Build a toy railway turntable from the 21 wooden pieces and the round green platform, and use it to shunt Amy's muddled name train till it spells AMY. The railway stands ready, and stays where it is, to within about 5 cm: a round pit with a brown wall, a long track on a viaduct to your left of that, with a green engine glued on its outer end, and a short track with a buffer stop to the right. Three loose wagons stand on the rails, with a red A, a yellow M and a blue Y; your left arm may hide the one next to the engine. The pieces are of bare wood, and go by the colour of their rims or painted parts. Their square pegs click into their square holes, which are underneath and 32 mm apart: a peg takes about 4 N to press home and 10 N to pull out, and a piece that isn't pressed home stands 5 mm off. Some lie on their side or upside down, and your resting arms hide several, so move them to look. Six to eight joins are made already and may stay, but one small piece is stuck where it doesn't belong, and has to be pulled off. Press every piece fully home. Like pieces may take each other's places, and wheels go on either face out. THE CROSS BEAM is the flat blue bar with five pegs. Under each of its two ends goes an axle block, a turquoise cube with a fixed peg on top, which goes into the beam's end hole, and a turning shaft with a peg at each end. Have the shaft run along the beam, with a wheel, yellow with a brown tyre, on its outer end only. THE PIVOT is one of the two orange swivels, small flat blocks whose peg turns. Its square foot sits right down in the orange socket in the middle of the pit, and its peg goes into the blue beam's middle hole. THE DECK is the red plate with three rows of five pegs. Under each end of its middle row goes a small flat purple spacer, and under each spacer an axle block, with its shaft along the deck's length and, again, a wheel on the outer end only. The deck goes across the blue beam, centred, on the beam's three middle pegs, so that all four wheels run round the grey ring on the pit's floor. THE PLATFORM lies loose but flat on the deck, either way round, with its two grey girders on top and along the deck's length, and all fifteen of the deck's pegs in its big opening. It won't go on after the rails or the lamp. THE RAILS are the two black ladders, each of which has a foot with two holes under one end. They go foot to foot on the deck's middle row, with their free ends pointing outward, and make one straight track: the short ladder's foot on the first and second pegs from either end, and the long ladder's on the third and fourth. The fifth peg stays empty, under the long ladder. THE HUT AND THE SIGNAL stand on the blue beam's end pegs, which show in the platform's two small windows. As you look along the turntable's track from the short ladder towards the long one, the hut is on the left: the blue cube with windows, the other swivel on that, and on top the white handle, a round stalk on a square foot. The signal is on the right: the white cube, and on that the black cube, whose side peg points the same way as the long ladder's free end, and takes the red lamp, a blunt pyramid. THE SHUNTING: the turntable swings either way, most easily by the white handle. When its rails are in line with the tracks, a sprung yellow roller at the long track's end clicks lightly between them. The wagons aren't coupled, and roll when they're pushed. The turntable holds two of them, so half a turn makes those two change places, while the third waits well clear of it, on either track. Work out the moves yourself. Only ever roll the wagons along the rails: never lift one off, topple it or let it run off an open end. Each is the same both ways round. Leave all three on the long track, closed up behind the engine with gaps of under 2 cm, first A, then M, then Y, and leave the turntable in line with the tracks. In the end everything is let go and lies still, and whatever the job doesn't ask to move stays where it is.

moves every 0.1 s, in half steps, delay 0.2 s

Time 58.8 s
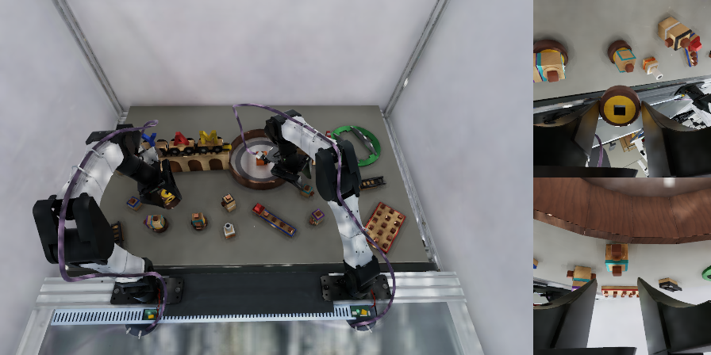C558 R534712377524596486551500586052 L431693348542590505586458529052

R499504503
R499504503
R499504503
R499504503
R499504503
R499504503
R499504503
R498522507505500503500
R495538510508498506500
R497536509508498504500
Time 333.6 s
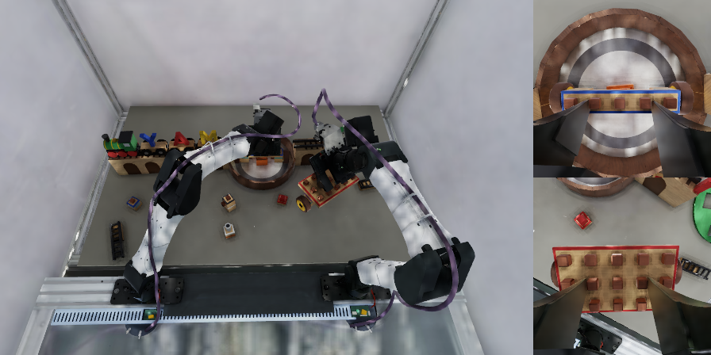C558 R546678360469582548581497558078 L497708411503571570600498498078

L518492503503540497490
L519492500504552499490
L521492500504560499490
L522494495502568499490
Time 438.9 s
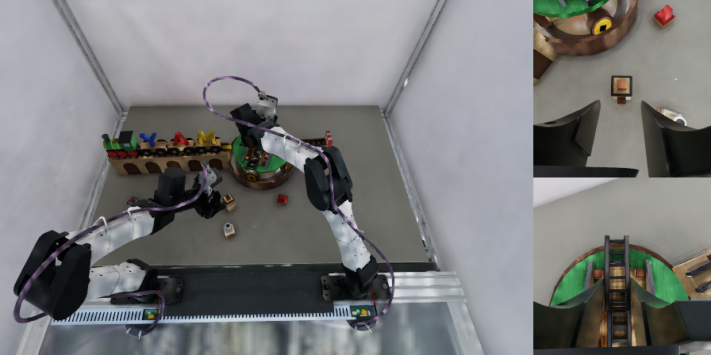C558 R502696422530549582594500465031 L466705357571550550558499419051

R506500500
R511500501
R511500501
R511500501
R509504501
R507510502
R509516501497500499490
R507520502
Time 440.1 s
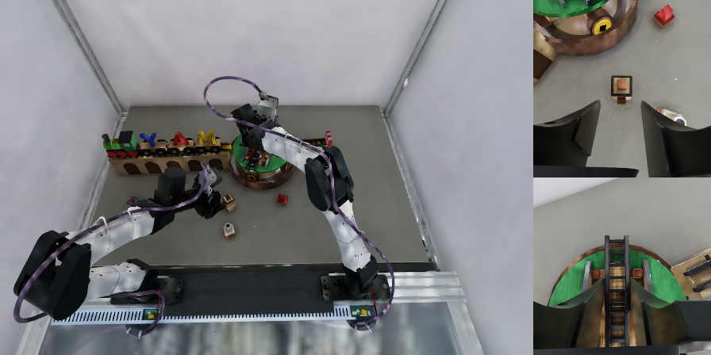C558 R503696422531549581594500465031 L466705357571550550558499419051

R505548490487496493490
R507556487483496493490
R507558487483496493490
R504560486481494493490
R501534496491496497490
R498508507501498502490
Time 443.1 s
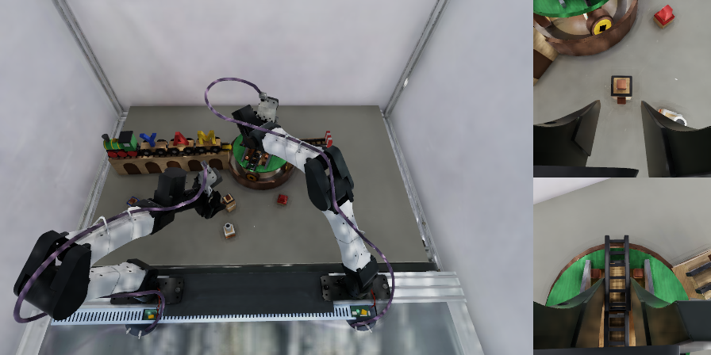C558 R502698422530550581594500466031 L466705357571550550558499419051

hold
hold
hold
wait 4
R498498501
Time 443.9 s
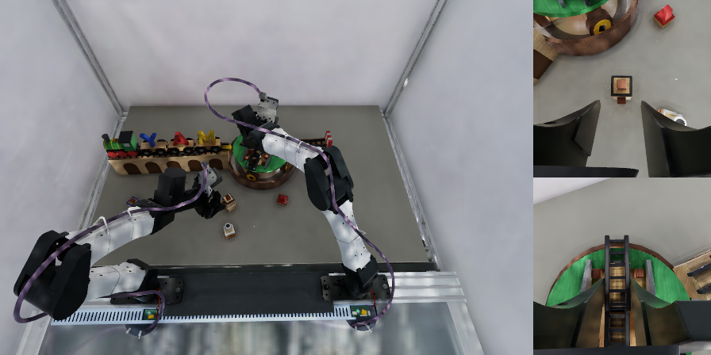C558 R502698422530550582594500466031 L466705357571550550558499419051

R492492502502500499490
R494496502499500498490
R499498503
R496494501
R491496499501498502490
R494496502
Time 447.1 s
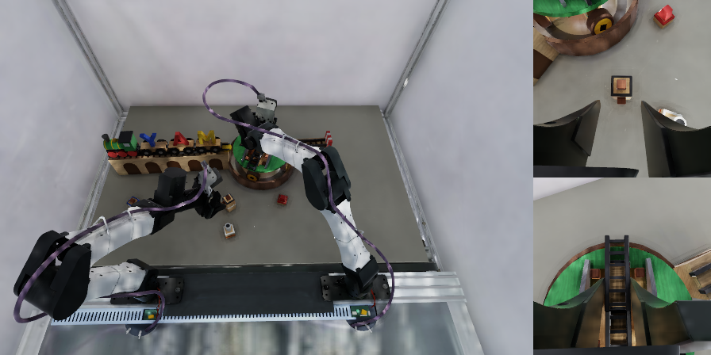C558 R502699422531550581594498465031 L466705357571550550558499419051

R507576477478492490490
R513606460466490485490
R519636446454488481490
R524662430443486478490
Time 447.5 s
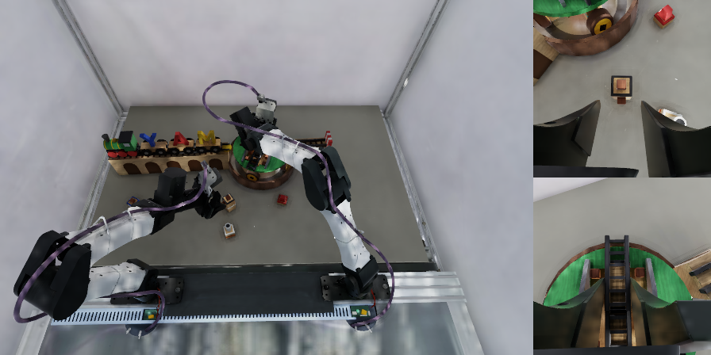C558 R502700422532548582594498465031 L466705357571550550558499419051

R532688413431484473490
R532682415431484473490
R530680415433484473490
R518624444452488481490
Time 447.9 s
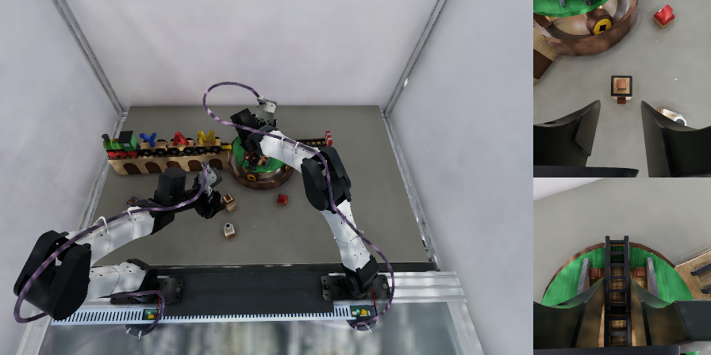C558 R502701422532548582594498465031 L466705357571550550558499419051

R506568473474492489490
R503532491488496495490
R499494504501498502490
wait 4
R488494508501488502490
R478490511503480503490
R476488512505480503490
R470488511504470505490
R466488511504462505490
R466488511502460506490
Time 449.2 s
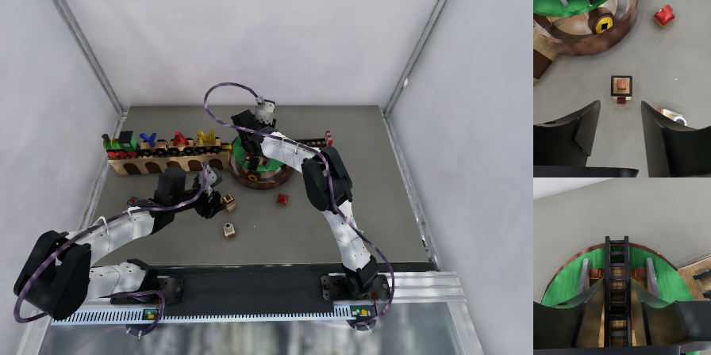C558 R501700422527547584596496471031 L466705357571550550558499419051

R465490509501456504490
R468492506499454503490
R477494501499462503490
R485498498496470501490
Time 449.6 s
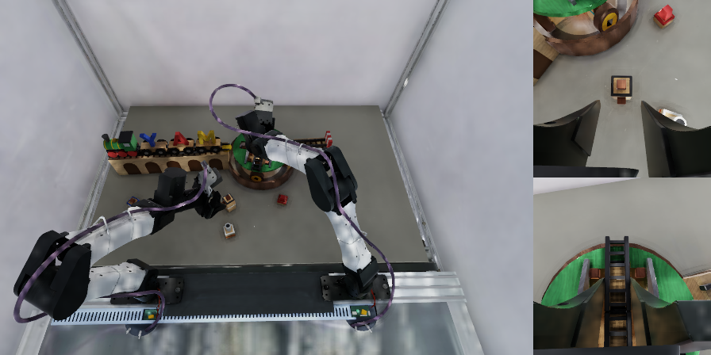C558 R499700423514547587599497486031 L466705357571550550558499419051

R491500497496480501490
R493500498496486501490
R495500497496490501490
R497500497496492501490
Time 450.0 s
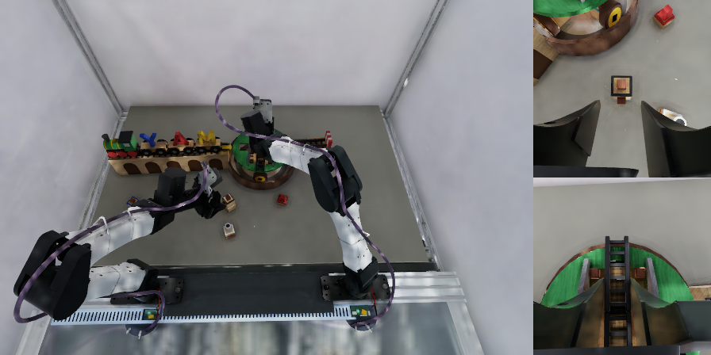C558 R498700423505547588600497496031 L466705357571550550558499419051

R497500497497494503490
R499500496496494501490
R499498498496496501490
R499500496
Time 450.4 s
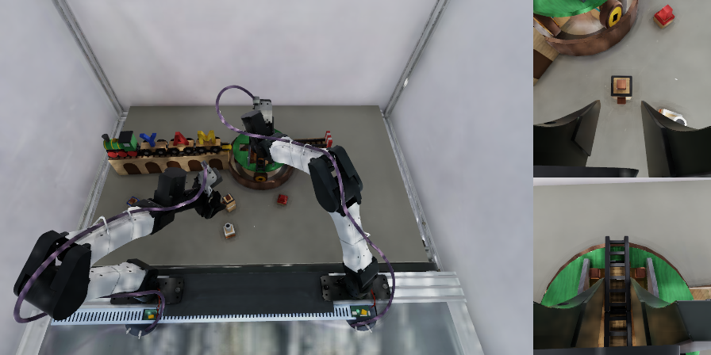C558 R497701423504547588600497497031 L466705357571550550558499419051

hold
hold
hold
hold
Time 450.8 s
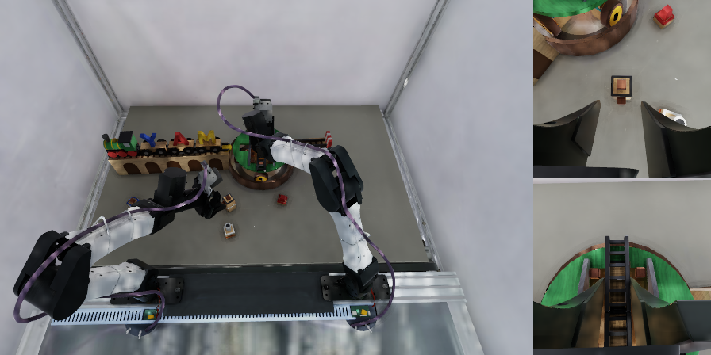C558 R497701423502548588600497499031 L466705357571550550558499419051

R502498499502504499514
R504498501503506497508
R502498499501506497507
R501496502504506499500
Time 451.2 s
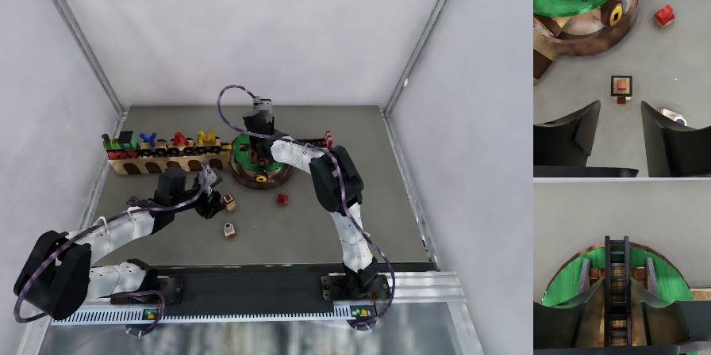C558 R498701423502549587600497499041 L466705357571550550558499419051

R503486497504506499500
R505478490502506499500
R507468483501506497500
R508462479501506497500
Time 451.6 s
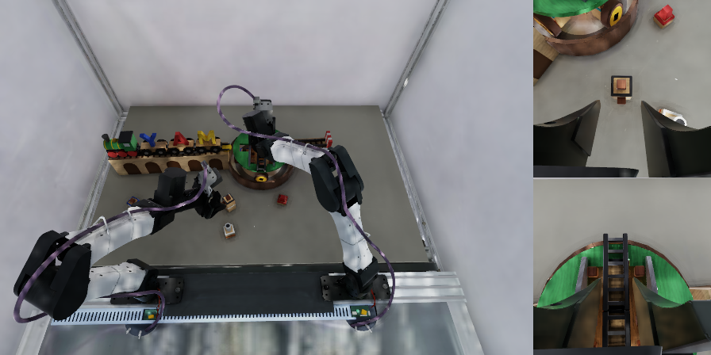C558 R498701422502549587600496499040 L466705357571550550558499419051

R506442467502508499500
R505428455503510501500
R503426415495516506504
R501428382491522511500
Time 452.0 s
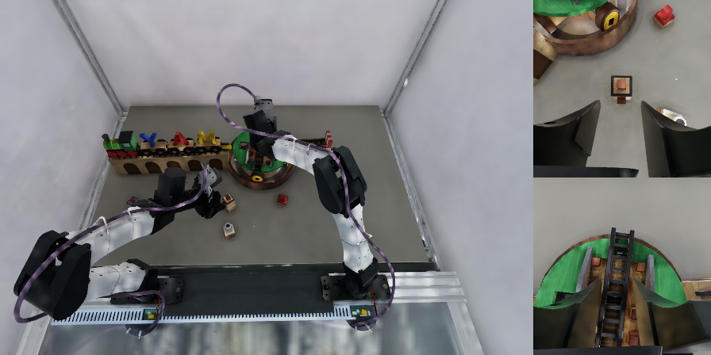C558 R499698418503553585600495500040 L466705357571550550558499419051

R501456353485526513506
R502484338483528514500
R515518338483530512506
R527540345482532510500
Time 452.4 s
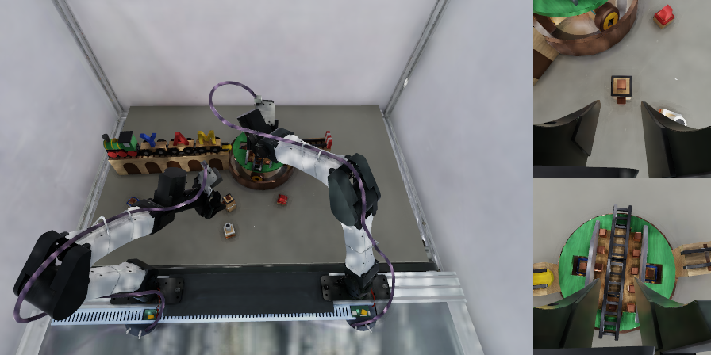C558 R497688399503559580600501495045 L466705357571550550558499419051

R538556360487534506505
R544562373492534507500
R553574394497532503500
R560584410501530502500
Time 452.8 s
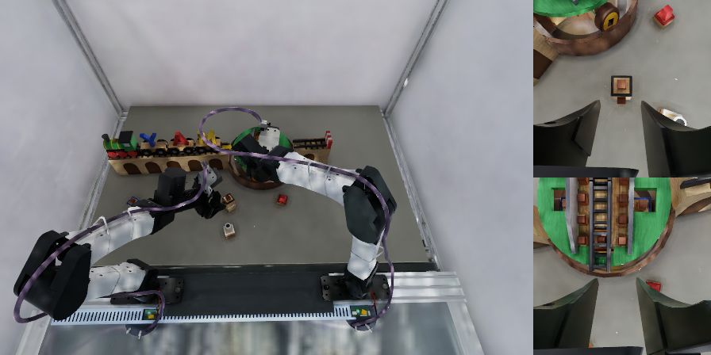C558 R501697374509570571599502485050 L466705357571550550558499419051

R566584436505524496500
R568580456506518492500
R540544486511512496500
R511510507517508501500
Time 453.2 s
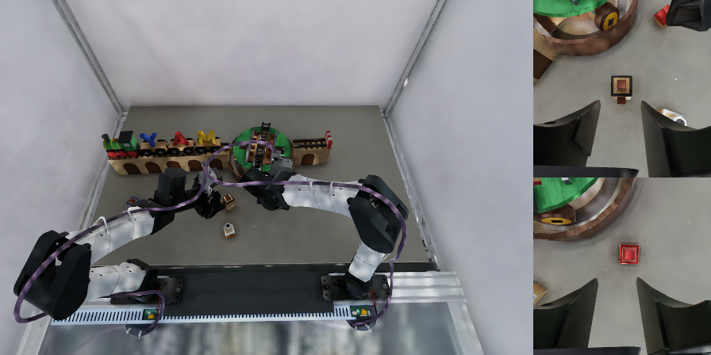C558 R513713358519576563597496476050 L466705357571550550558499419051

R491486524520508504500
R487480525520506504500
R492482521517506501500
R494484521517504501500
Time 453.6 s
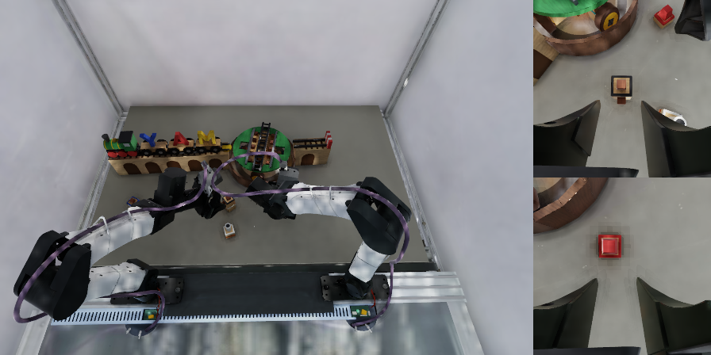C558 R516717356520576562597496475050 L466705357571550550558499419051

R493484519515504500500
R494488514512502498500
R497492509508502500500
R498494507
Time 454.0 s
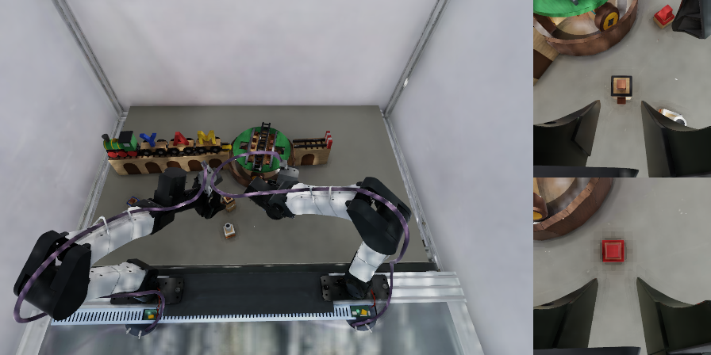C558 R515715358521572566596497473050 L466705357571550550558499419051

R499498504
hold
hold
hold
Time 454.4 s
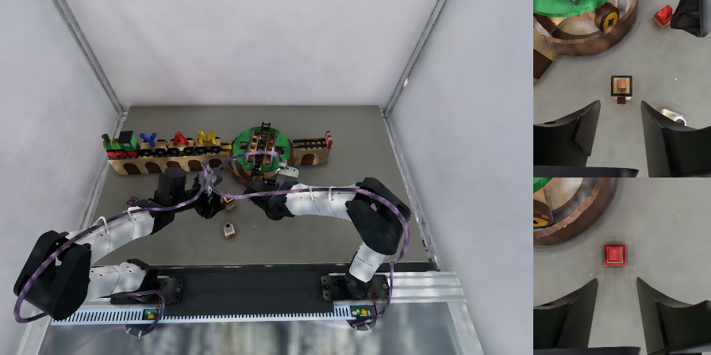C558 R515714359521570568596498472050 L466705357571550550558499419051

R495508510498498501500
R490516522501496502500
R492524530
R497532532
R503530522
R505532515495496497500
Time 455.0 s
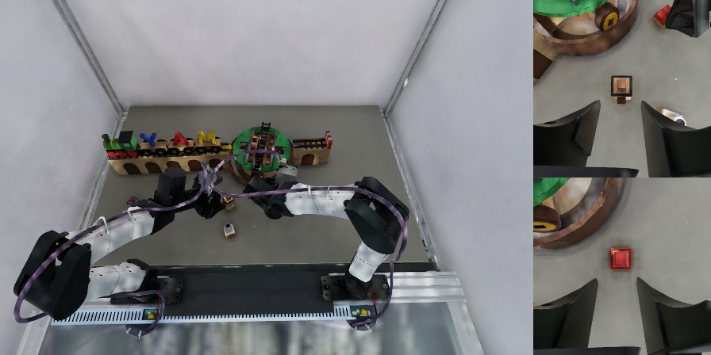C558 R513715362519569570596501472050 L466705357571550550558499419051

R507534508493494498500
R509538508491496497500
R511538503491496497500
R513542496488496495500
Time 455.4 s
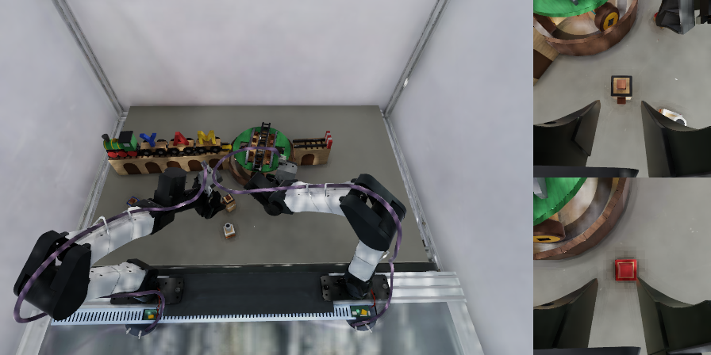C558 R513716366519568571596503472050 L466705357571550550558499419051

R513542494488494495500
R515544495487494493500
R517544493487494493500
R515542487486494494500
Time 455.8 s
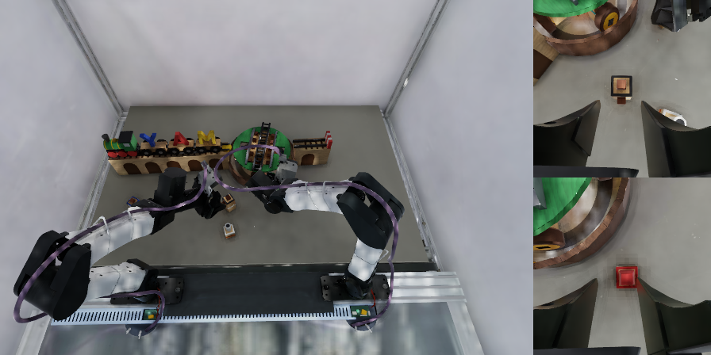C558 R514717368520567571596503471050 L466705357571550550558499419051

R516536483486496494500
R513534481486496496495
R513534481486496496495
R513534481486496496495
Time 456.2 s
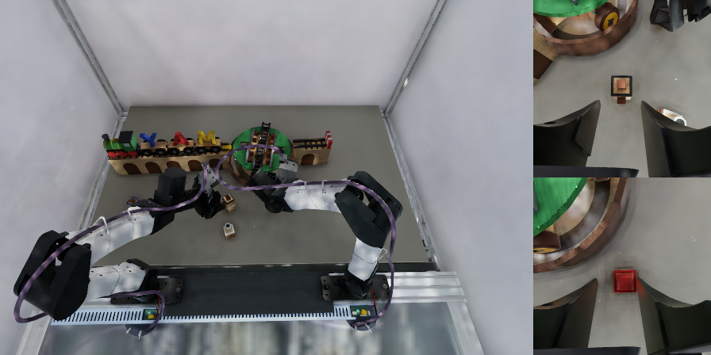C558 R514718368520567571596502471050 L466705357571550550558499419051

R513534481486496494500
R513534481486496494500
R512530484488496495500
R510526486490496495494
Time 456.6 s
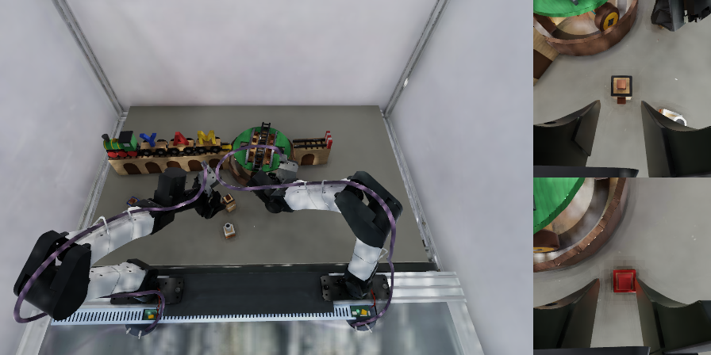C558 R514719368520568570596501472046 L466705357571550550558499419051

R510524486491496497494
R510524486491498497495
R507522487492500500500
R507522487492500500500
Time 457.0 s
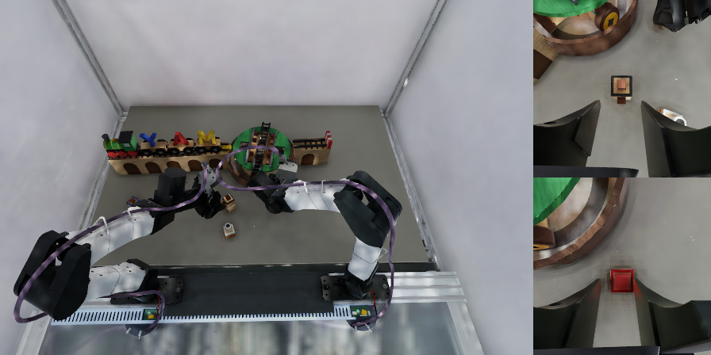C558 R515719368520568570596499473041 L466705357571550550558499419051

R507522487492500500500
R507522487492500500477
R507522487492500500477
R505520488492500502482
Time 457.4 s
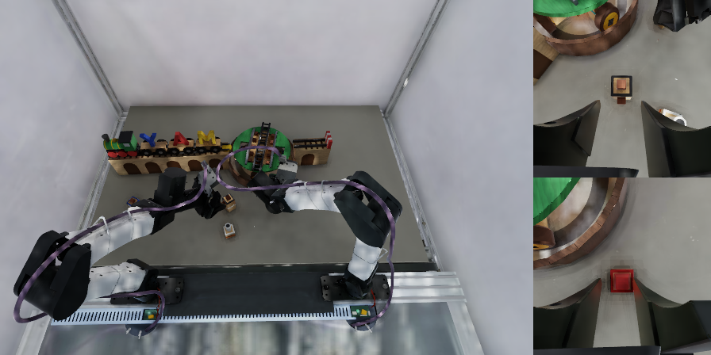C558 R516719368521568570596498473036 L466705357571550550558499419051

R495520491492500507494
R495520491492500507494
R495520491492500507494
R495520491492500507476
R495520491492500507490
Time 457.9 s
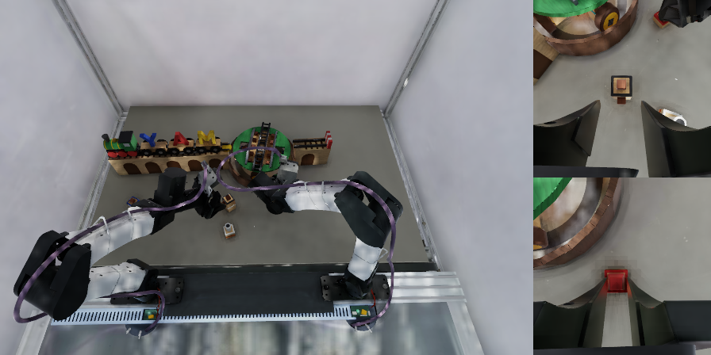C558 R517719367522568570596496473024 L466705357571550550558499419051

R496522489491500505480
R496522489491500505481
R496522489491500505481
R496522489491500505490
R496522489491500505490
R496522489491500505490
R496522489491500505490
R496522489491500505490
R496522489491500505490
R496522489491500505490
R496522489491500505490
R497522490491500505490
R496522489491500505490
R496522489491500505490
R496522489491500505490
R496522489491500505490
R496522489491500505504
R496522489491500505500
R496522489491500505500
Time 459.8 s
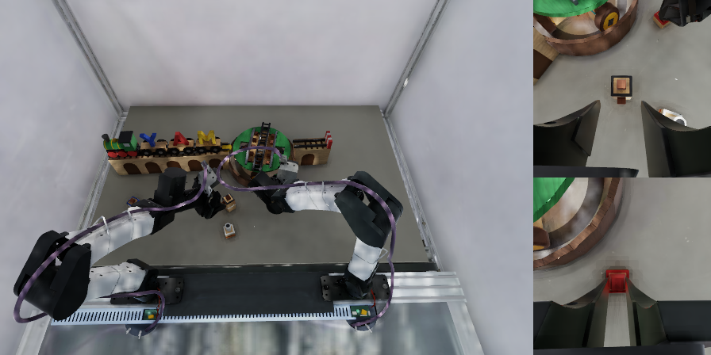C558 R516719368522568570596497473020 L466705357571550550558499419051

R497522490491500505500
R496522489491500505500
R498522488490500503514
R500524487490502503507
R502516479490502501507
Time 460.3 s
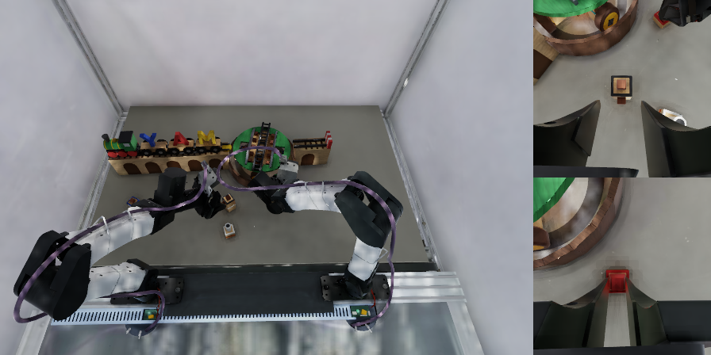C558 R516719368521568570596497473021 L466705357571550550558499419051

R508512466489504497500
R506504458489504497508
R504494453489504497508
R502486445488500495514
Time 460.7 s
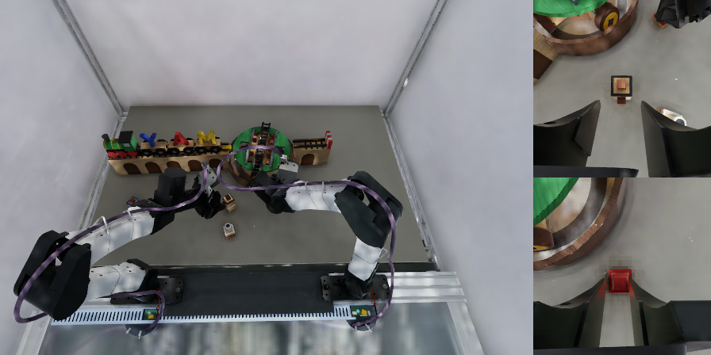C558 R516719368521568571596500472029 L466705357571550550558499419051

R497478442489498497509
R481460460497498503514
R473444475505500509509
R474446489508500512506
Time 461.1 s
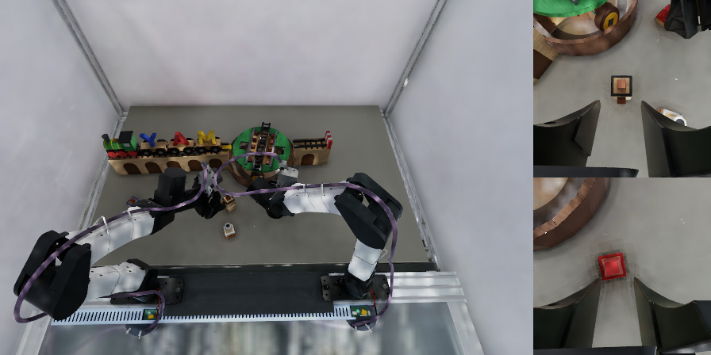C558 R517721360524572565596492473045 L466705357571550550558499419051

R473448500510502514500
R476454510510502512500
R476458510510502512500
R476460512510502512500
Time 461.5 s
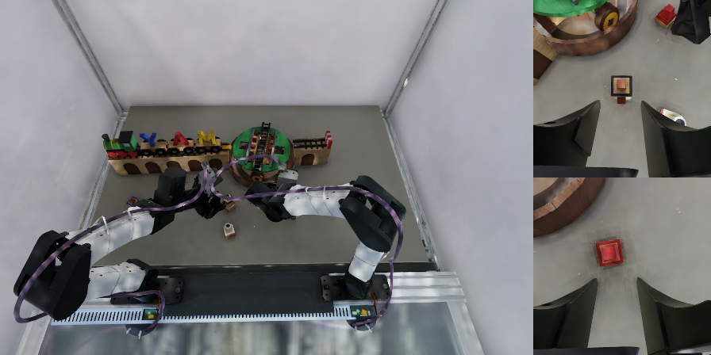C558 R517719357523573564596492474051 L466705357571550550558499419051

R474458512512502511500
R476462512509502510500
R483472507508500506500
R497488505
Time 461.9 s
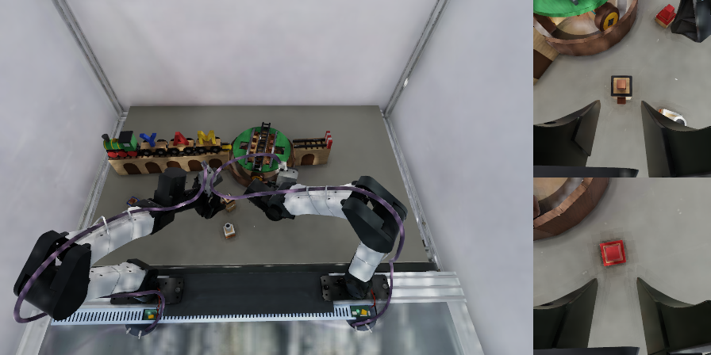C558 R514716358521572566596497473051 L466705357571550550558499419051

R507500502
R509502501
R509502501
R509502501
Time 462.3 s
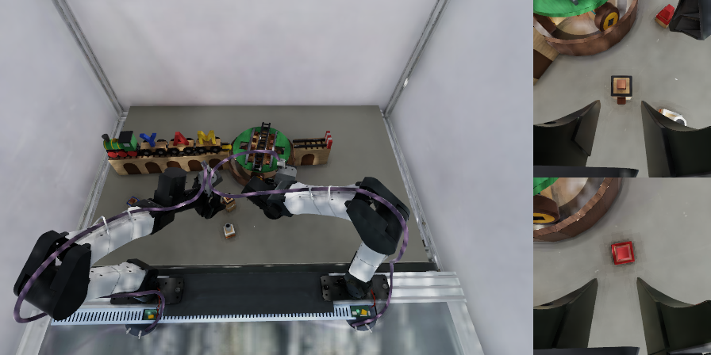C558 R513714358519572567596499473051 L466705357571550550558499419051

R506504500
R506504500
R506504498
R503506497
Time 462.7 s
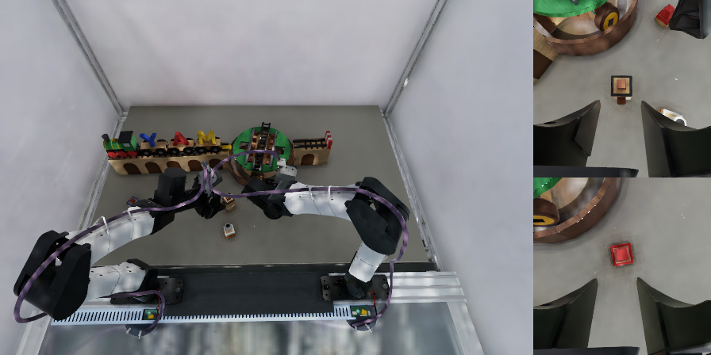C558 R513714359520571568596499473051 L466705357571550550558499419051

R503506497
R503506497
R513508494499482498500
R520510492500464500500
R515504495501466502500
R493492504500474506500
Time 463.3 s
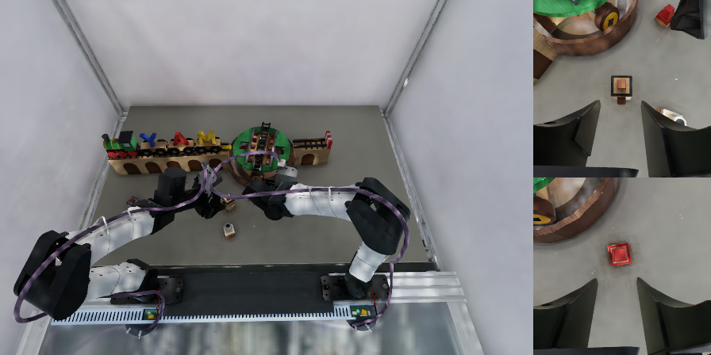C558 R517716357519570568597495478051 L466705357571550550558499419051

R471490515501484510500
R473500508496490508500
R478504505496492508500
R482504503496494508500
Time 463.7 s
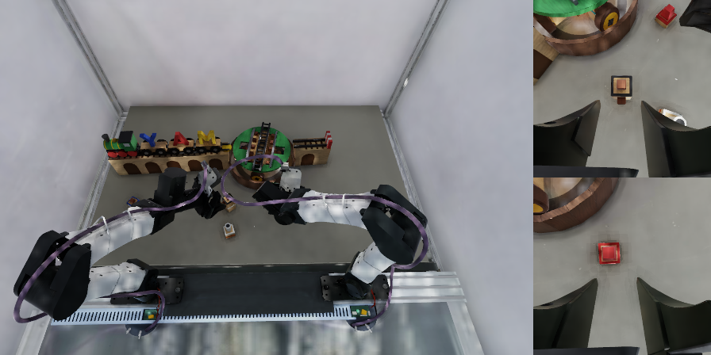C558 R518714357513569571599495486051 L466705357571550550558499419051

R485504505496496508500
R490504503497498505500
R494502502
R496502501
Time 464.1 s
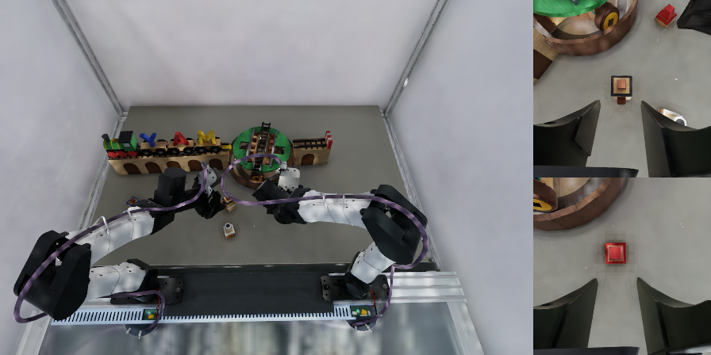C558 R516715357509570570599498489051 L466705357571550550558499419051

hold
hold
hold
hold
